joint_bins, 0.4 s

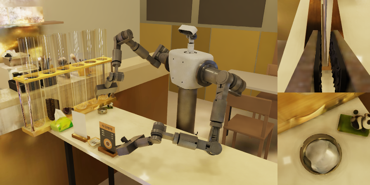R joints -141 -95 126 -102 -60 -79 -18, 497 -462 146, -1 -68 -74, -100 1 0, 94. L joints -117 -71 126 -91 -65 50 38, 642 178 63, 39 -78 -49, -90 -45 0, 6. Torso joints 371. Base. Camera 1114 1397 889, -43 -84 -34, -89 45 0

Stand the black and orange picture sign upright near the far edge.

128 128 128 128 128 128 128 255 129 127 128 130 127 126 132 0 128 128 128 128
